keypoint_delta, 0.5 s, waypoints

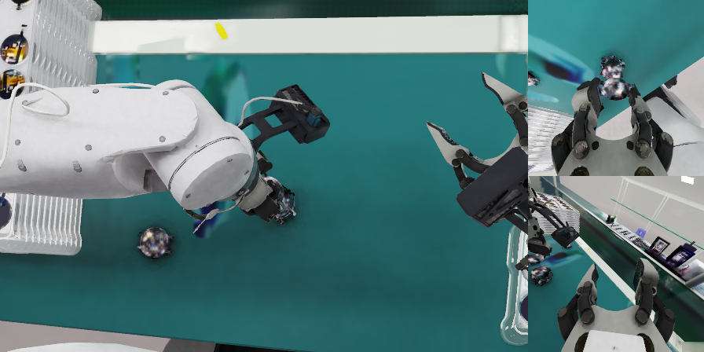R 88 607 173, -62 1 78, 73 -36 58, 66. L -140 738 102, 10 99 -5, 62 -10 -77, 45. Camera 859, -18 97 16, 98 19 0

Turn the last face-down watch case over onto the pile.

R500500500497502497503499502 L513513494448508545504495477
